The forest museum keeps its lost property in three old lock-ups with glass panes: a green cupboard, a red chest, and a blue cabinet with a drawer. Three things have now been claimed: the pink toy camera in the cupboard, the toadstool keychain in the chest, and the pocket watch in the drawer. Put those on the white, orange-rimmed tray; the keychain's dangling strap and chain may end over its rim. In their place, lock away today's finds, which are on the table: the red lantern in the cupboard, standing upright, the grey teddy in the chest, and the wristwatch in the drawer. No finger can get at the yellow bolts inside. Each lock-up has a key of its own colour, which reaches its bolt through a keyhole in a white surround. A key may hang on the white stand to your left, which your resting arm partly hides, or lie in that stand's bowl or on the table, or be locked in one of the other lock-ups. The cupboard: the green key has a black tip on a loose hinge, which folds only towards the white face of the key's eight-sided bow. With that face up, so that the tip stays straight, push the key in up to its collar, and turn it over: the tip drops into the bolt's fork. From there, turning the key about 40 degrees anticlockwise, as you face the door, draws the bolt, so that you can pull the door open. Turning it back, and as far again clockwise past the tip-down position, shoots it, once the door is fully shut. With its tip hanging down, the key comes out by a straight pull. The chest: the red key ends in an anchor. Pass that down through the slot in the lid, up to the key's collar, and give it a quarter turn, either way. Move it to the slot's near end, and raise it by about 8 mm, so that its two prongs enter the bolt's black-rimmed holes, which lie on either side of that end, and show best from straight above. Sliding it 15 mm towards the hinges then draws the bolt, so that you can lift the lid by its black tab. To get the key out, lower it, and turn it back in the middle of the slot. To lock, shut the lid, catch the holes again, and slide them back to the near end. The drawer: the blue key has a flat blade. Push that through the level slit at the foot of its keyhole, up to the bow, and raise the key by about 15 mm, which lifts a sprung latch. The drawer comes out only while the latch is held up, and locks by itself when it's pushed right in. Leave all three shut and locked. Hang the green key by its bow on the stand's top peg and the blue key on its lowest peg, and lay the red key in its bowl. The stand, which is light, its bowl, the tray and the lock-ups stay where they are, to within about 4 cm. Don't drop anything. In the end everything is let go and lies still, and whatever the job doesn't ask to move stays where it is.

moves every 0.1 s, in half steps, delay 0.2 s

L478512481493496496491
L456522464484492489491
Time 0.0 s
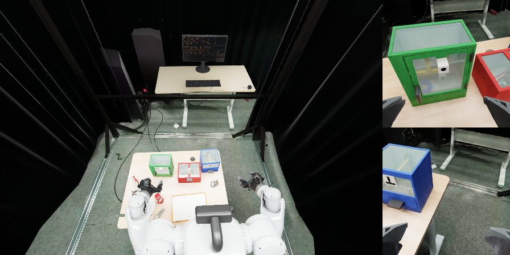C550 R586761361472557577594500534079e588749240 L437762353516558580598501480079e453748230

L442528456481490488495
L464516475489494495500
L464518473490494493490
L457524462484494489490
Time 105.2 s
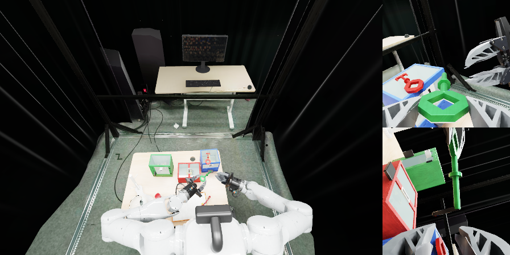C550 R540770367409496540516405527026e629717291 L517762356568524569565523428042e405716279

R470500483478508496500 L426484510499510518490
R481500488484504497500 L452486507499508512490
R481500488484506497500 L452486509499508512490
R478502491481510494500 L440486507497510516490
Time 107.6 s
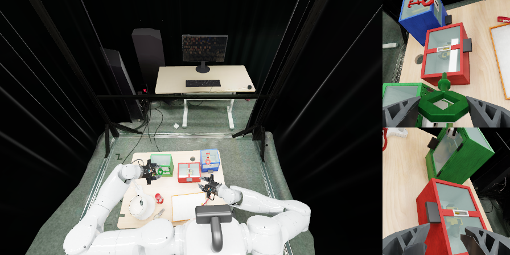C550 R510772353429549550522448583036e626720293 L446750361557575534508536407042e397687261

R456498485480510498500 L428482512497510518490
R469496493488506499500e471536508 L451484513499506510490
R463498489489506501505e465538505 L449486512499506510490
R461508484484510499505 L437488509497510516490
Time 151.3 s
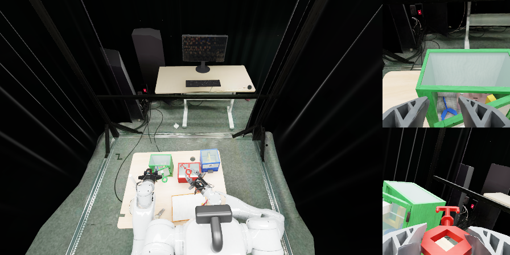C550 R490760367432502573571476566042e605744288 L428760372493554584600506504027e436746241

L481500509470520504491
L484510504467522507494
L489514501469522506492
L491514502470522504495
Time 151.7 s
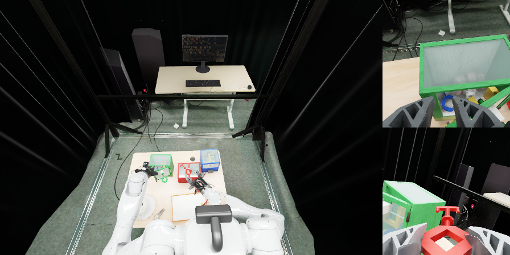C550 R490760367432502573571476566042e605744288 L426759374505571570599505487016e413729252

L493514502468520503495e450382565
L489512503468520503500e465396569
L488532507480514505495
L492550512489506503500
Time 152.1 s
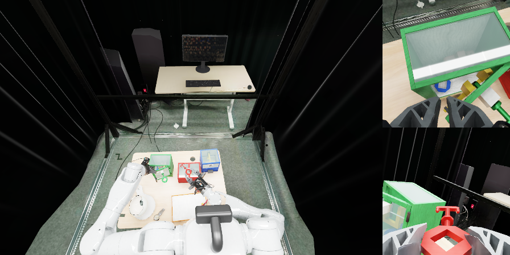C550 R490760367432502573571476566042e605744288 L426762374515585551595501470004e400708263

L508556517494502498500
L508550521
L515532492501496498500e498494499
L517516461501492498500e487462473
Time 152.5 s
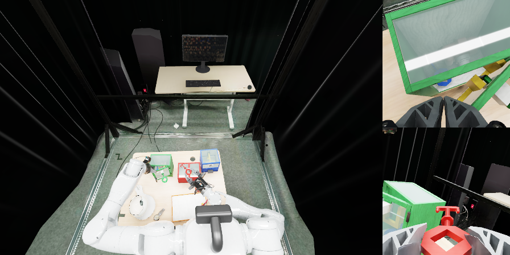C550 R490760367432502573571476566042e605744288 L426771377515589543594501465000e400706270

L521508442499492502500
L531506436500490500500
L539504436502490499500
L545504438502490501500
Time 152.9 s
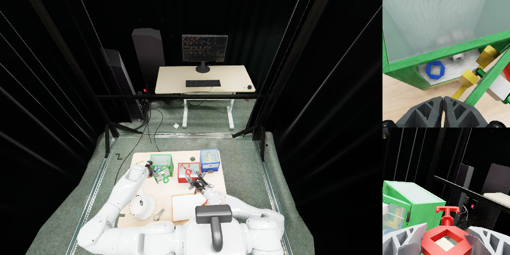C550 R490760367432502573571476566042e605744288 L430774370513588546596500472000e398700266

L552506444500490500500
L560506451501490498500
L564504460501490498500
L568502466501490498500
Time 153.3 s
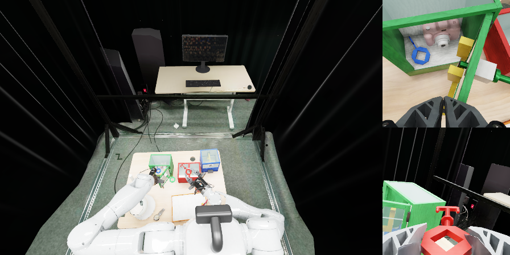C550 R490760367432502573571476566042e605744288 L438774359509587549598501481000e397690262

L573502477502490499500
L571502485503492497500
L550500494501496496500
L535498500501496498500
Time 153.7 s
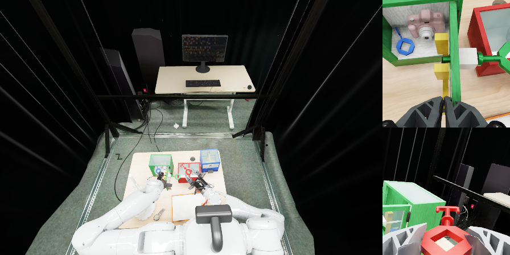C550 R490760367432502573571476566042e605744288 L453775353504586551600501490000e398699263

L535498502502494499500
L529498500
L524500503501498498500
L522500504501496498500
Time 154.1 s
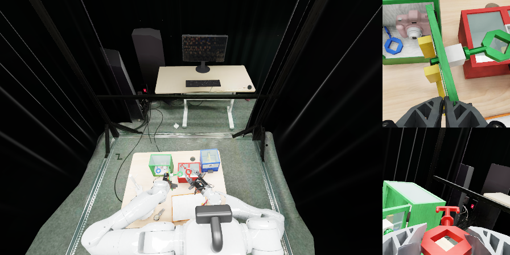C550 R490760367432502573571476566042e605744288 L459775353503585552600501493000e400709265

L524500503
L514500502501498498500
L512500501
L512500503500498500500
